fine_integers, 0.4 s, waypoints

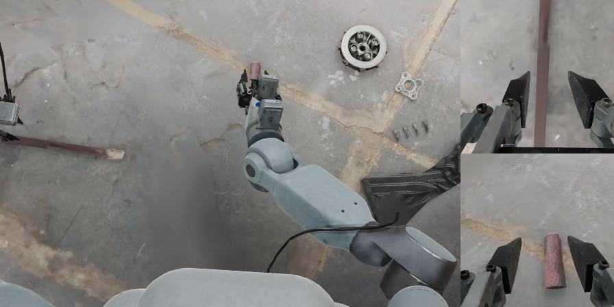R 578 -20 81, 81 11 -57, 3 -99 -15, 47. L 398 495 122, -5 -28 -96, -100 3 5, 37. Camera 104 8 1442, 20 1 -98, 6 -100 0
57781,-2039,8105,-26574,704,-13749,4709,39848,49489,12199,20206,-20712,2399,3653

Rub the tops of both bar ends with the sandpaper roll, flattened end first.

57832,-2446,5789,-26654,823,-13934,4646,39932,51730,7267,19776,-21307,1966,3562
